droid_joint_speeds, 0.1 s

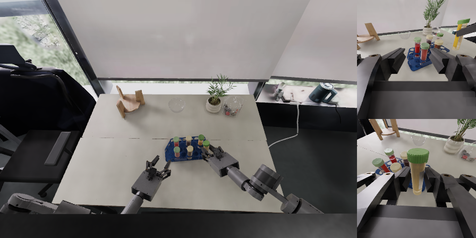R joints 97 -87 -119 -91 -21 41 41, 513 -129 153, 76 31 -58, 38 -93 0, 27. L joints 75 86 3 -70 62 74 -118, 451 92 151, 86 -36 -36, -38 -92 0, 52. Torso joints 147. Base. Camera 108 0 945, 60 2 -80, 0 -100 -2

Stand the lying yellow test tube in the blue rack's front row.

[0.06, -0.03, 0.00, 0.10, 0.00, -0.04, 0.01, 0.82, 0.00, 0.00, 0.00, 0.00, 0.00, 0.00, 0.00, 0.30, 0.000, 0.000, 0.000, 0.00]
